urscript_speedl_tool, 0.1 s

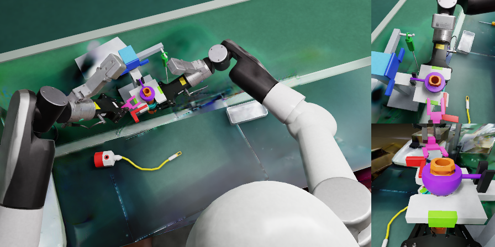R -105 882 368, -83 31 -46, -48 0 88, 26. L -178 775 310, 44 83 36, 64 -1 -77, 12. Camera 1059, 0 95 32, 100 0 0

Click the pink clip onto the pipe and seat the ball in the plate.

speedl(in_tool([0.000, 0.000, 0.000, 0.00, 0.00, 0.00]), a=5) # right
rq_move(255) # right
speedl(in_tool([0.014, -0.008, 0.010, 0.00, 0.00, 0.00]), a=5) # left
rq_move(255) # left
